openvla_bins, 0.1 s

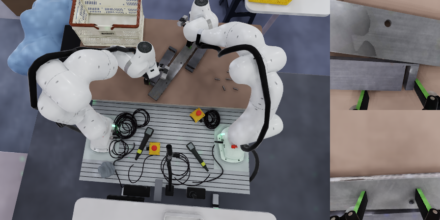R 186 -443 1323, 0 26 97, 57 -79 21, 88. L -93 -208 1268, -1 26 97, -25 93 -25, 88. Camera 1182, 1 -25 -97

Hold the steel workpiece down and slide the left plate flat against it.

128 128 128 128 128 128 255 133 122 130 128 128 131 255
